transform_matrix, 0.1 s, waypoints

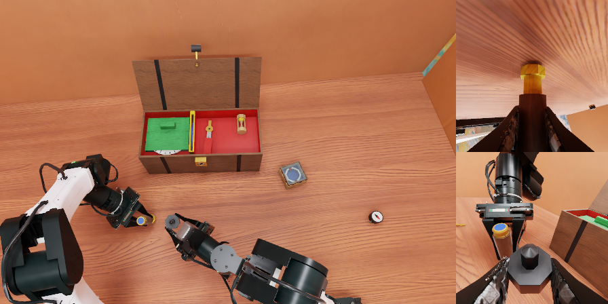R 247 95 123, 66 75 -6, 74 -64 19, 35. L 283 188 55, -25 -56 -79, 75 -63 21, 26. Camera 62 -36 909, 43 -3 -90, -9 -100 -1
right matrix: -0.103 0.745 0.660 0.247 0.171 -0.640 0.749 0.095 0.980 0.190 -0.061 0.123; gripper: 0.035
left matrix: 0.612 0.750 -0.250 0.283 0.542 -0.629 -0.558 0.188 -0.575 0.206 -0.792 0.055; gripper: 0.026

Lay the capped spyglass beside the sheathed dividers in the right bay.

right matrix: -0.093 0.748 0.657 0.247 0.177 -0.637 0.750 0.095 0.980 0.186 -0.074 0.122; gripper: 0.000
left matrix: 0.607 0.751 -0.259 0.284 0.542 -0.630 -0.556 0.188 -0.581 0.197 -0.790 0.038; gripper: 0.000
